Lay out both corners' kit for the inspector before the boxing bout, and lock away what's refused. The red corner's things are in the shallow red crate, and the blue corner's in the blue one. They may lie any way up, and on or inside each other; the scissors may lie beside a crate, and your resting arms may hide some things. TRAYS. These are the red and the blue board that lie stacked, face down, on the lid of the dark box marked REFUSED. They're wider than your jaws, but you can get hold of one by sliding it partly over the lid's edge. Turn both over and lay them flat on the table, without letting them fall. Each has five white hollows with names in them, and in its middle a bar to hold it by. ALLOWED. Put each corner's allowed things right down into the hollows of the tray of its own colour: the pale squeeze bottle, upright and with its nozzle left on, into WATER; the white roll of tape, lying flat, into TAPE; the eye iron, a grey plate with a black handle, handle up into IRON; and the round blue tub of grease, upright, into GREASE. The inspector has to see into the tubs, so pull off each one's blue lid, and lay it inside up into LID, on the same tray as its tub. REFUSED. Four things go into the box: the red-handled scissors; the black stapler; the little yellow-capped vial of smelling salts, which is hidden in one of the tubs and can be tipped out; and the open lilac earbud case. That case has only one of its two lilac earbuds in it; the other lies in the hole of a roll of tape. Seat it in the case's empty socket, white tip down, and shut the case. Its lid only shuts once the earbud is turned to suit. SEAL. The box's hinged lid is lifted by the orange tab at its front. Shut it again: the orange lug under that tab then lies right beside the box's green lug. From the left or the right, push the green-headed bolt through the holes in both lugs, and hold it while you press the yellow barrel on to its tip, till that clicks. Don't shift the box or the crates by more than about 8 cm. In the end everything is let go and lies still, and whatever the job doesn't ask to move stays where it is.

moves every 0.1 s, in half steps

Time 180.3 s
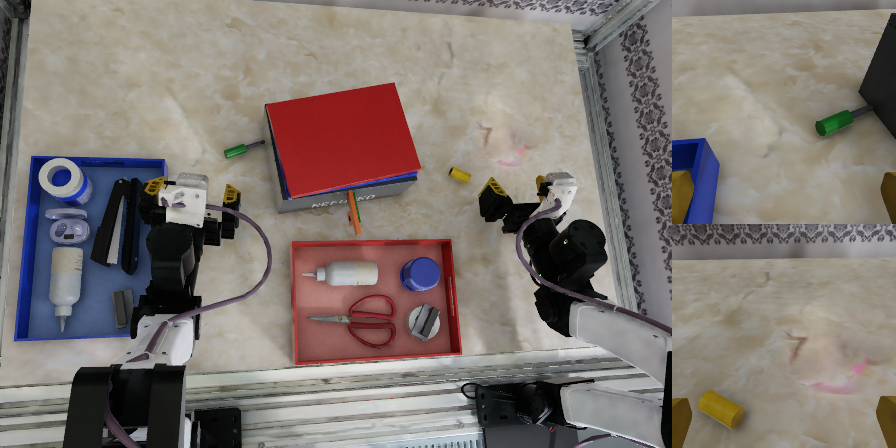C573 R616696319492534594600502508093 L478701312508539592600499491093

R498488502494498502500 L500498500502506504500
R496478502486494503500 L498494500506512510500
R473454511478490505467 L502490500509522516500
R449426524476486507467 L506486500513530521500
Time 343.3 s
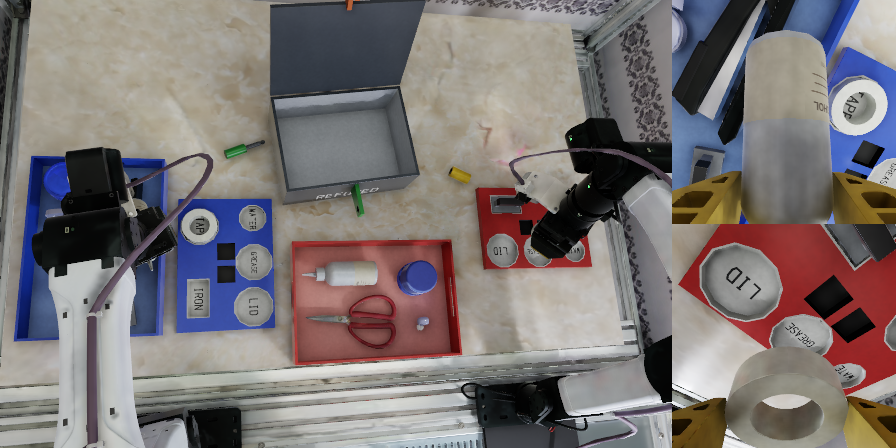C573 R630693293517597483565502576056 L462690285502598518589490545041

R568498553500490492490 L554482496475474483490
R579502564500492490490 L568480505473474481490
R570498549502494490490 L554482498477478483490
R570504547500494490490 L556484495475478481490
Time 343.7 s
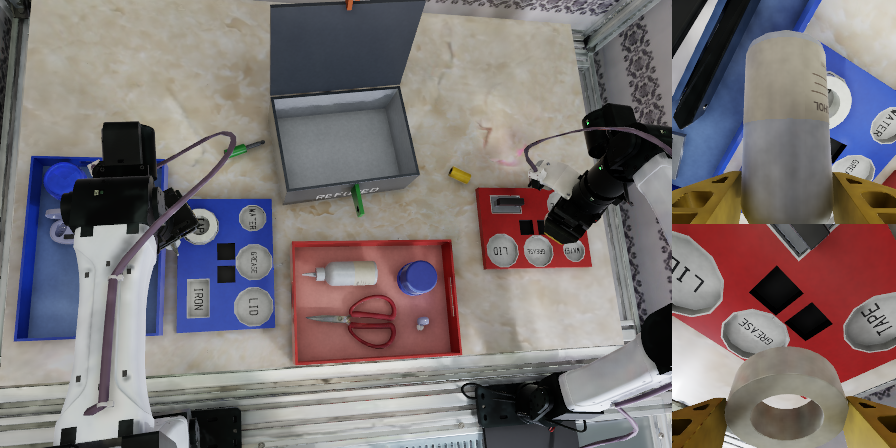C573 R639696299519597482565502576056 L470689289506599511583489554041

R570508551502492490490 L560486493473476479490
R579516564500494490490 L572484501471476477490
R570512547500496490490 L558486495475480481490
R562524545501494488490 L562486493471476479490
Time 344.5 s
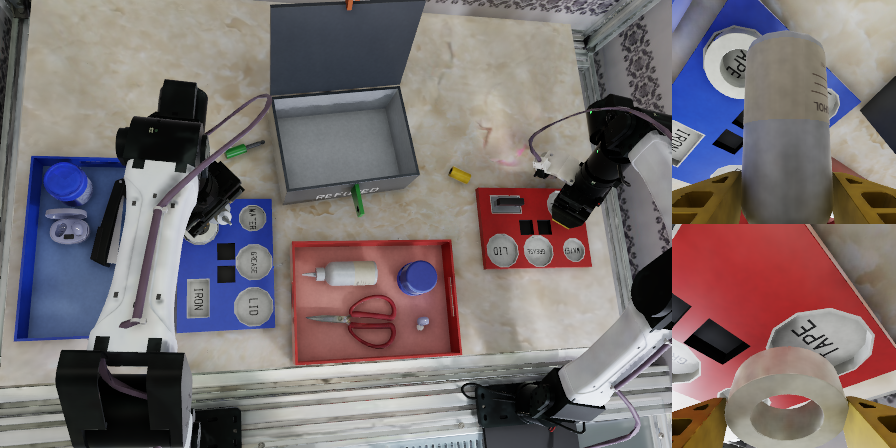C573 R652707309523595478563503577056 L489689298523597498568486572041

R527516523508496492490 L582494498455464466490
R523510513504498492490 L580496494455464466490
R522506507500498494490 L557492483461472472490
R520504503498498494490 L547492480461470472490
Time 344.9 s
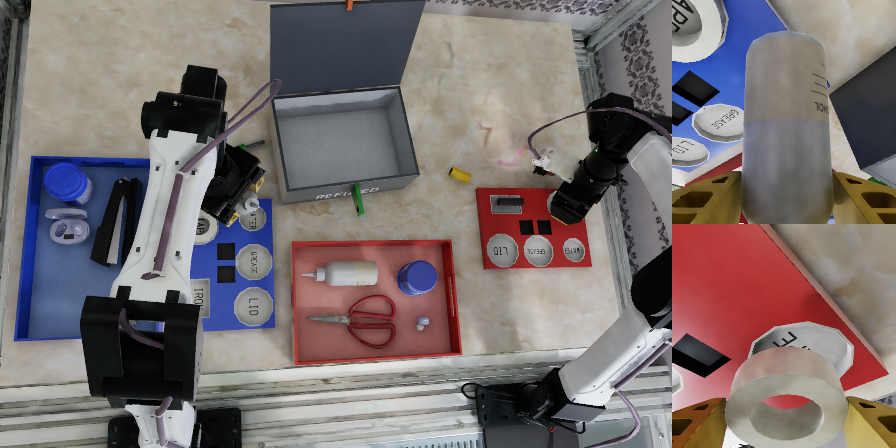C573 R652708311524595481563500578056 L498692302535593491556487582041

R520504503498498494490 L541494482459470470490
R520504501498498494490 L533494481463474474490
R518502503 L525498479463476474490
R514500503 L519494477465476474490
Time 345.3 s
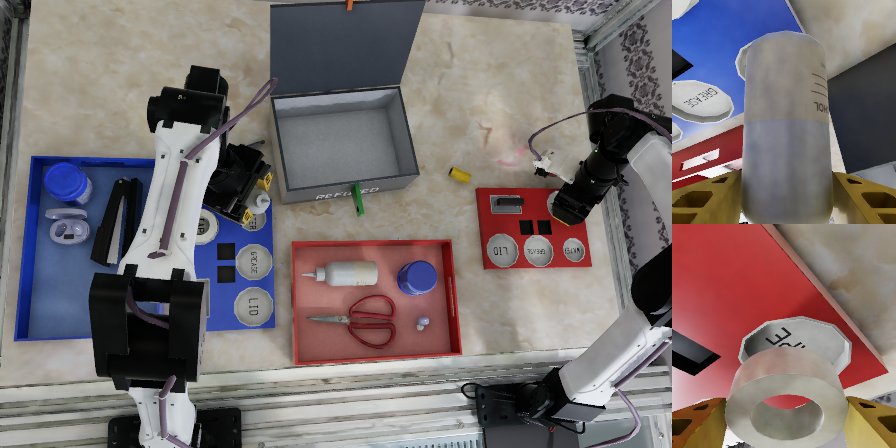C573 R654709310525595480562500578056 L503694303546588486545491589041

R506498504 L515490477471480479490
R502496504 L509496476475486483490
R500496504 L507500474479492487490
R500496504 L505508474478494489490
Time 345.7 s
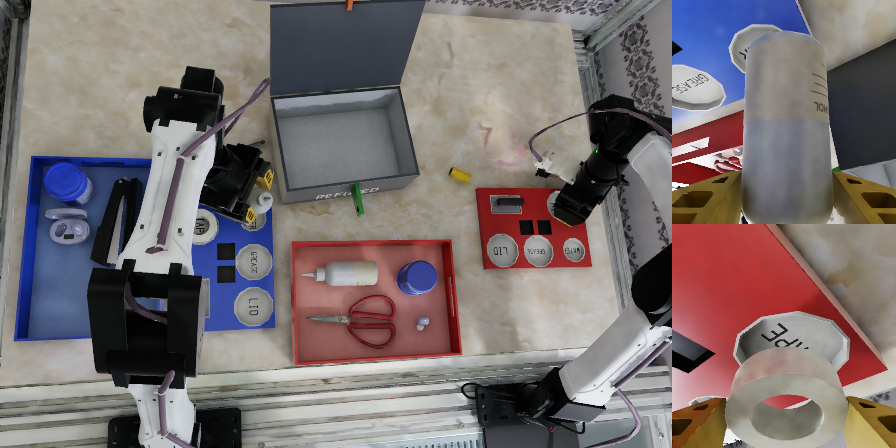C573 R655709310526594480562500578056 L504694303551585485540492591041

R500496504 L503514476480494491490
R500496504 L503518478482494491490
R498496504 L503512480484496491490
R500496504 L503504482484496491490
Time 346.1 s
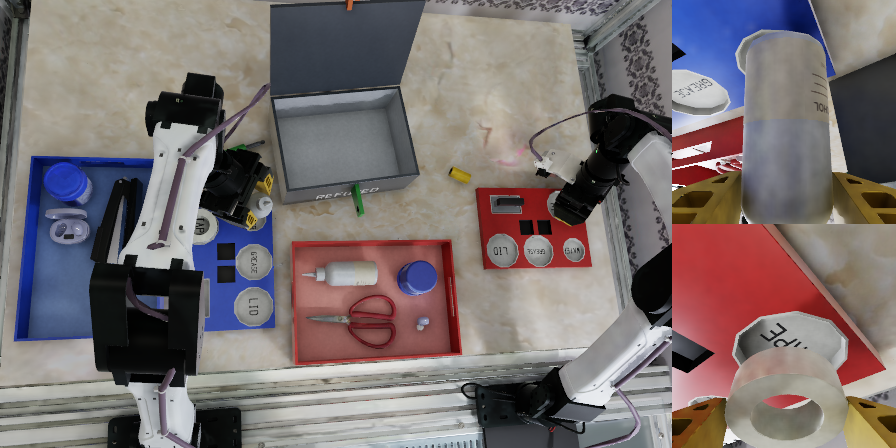C573 R655709311526594480562499578056 L504697302551584483539494592041

R498498504 L503500484486496491490
L503498484486496491490
L503498484486496491490
L503498482484496493490
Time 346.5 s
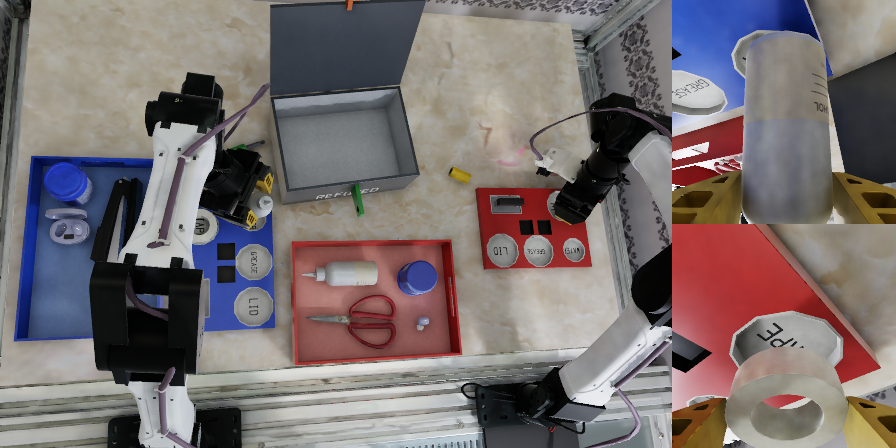C573 R655709311527594481562499578056 L504697302552584484539494592041

L501498482486496493490
L501496482486498495490
L501492482490498498490
L501494484492500500490
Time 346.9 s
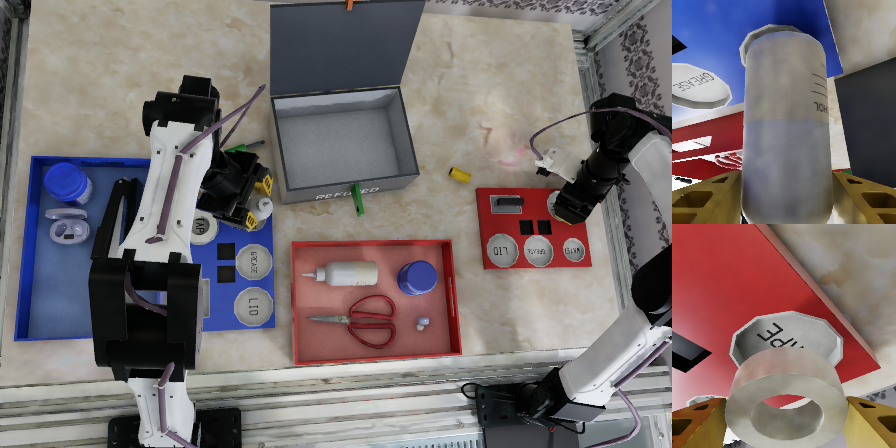C573 R655709311527594481562499578056 L504698301555582481537497593041

L500494490
L500496494
hold
hold
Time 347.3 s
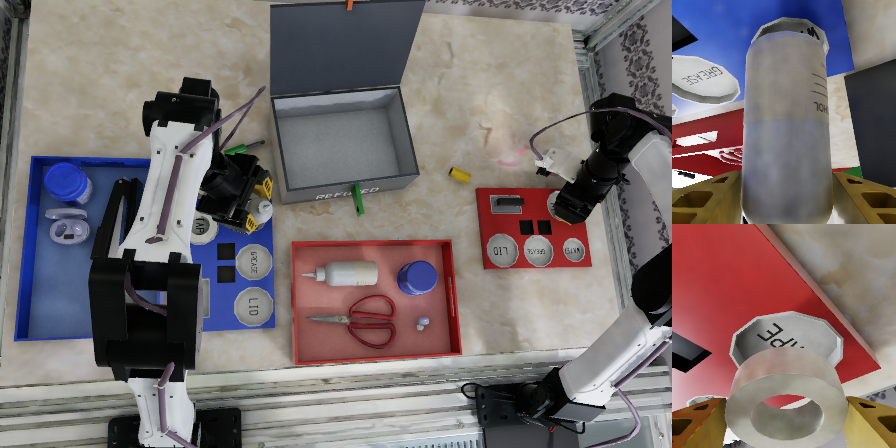C573 R655709311527594480562499578056 L504697299555581479537499593041

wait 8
R496502502 L504500502502502498490
R494506504 L510502500
R494512504 L510506500
R494516502 L508512500
R496520502 L508518500
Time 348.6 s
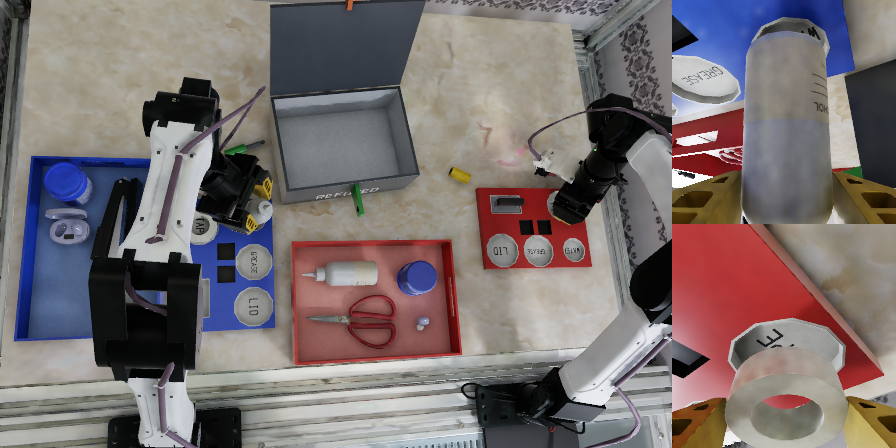C573 R655710311526594480562500578056 L504697299555581479537500593041

R496522504 L508524500
R494520502 L508520504
R494518498 L508516508
R494514496 L508512510
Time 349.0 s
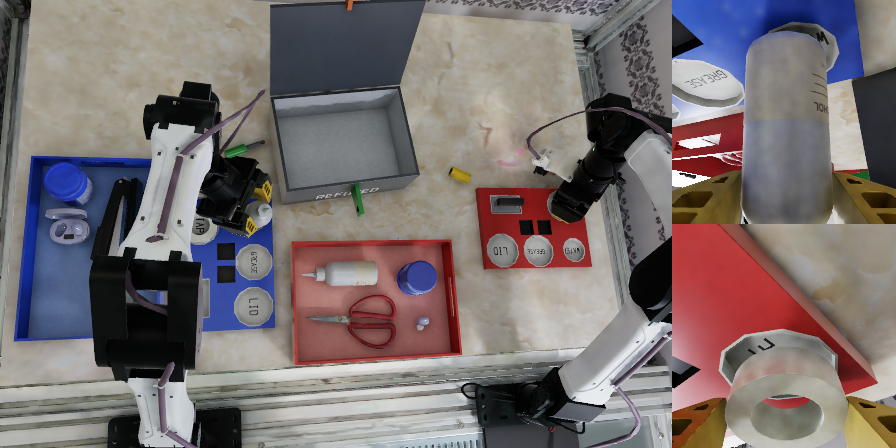C573 R655711312527594481562498578056 L504699298555581478537500593041

R494512494 L508512508
R494512494 L508512508
R490512496 L512512507
R486510499 L516510503
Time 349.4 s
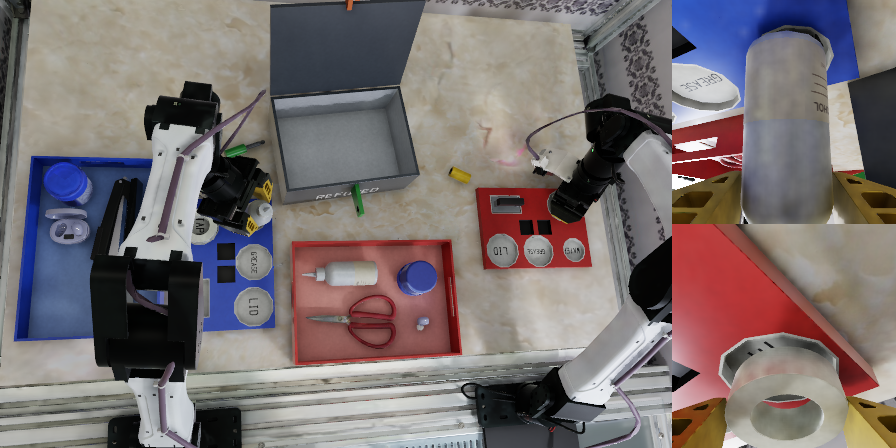C573 R655712312527594481562498578056 L504699299555581479537499593041

R484506503 L518506499
R484504505 L518504497
R488502505 L512500499
R492498506 L508498500
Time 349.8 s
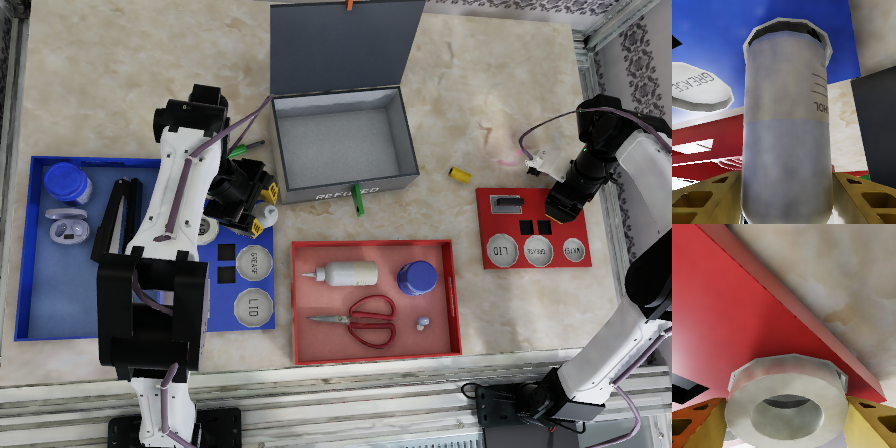C573 R653713312527594480562499578056 L507700298555581478538499592041

R496496506 L506496500
R496496506 L506496500
R496496506 L506496500
R496496506 L506496500
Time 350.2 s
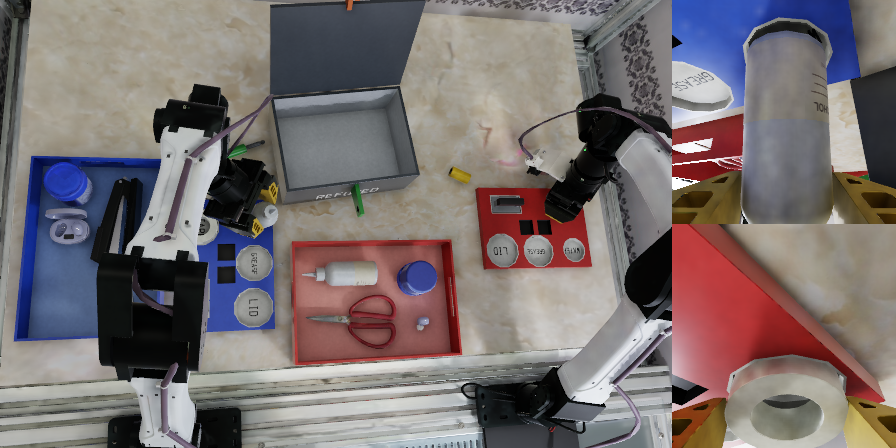C573 R653713313527594480562499578056 L507700299555581478538499593041

R496496504 L506496500
R496496502 L504496500
R496496500 L504496500
R498496498 L502496500
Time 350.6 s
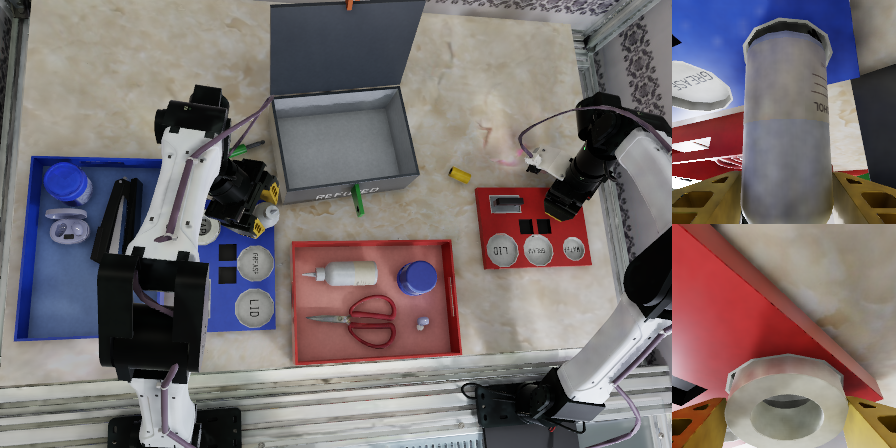C573 R653713313527594481562498578056 L507700298555581479537499593041

R498496496
R500498496 L498496502
L498496502
L498496502
L498496502
R502500498 L496500504500500498490
R504502498 L494502504500498496490
R504504498502500502490 L494504504
R502506498 L494506504498498494490
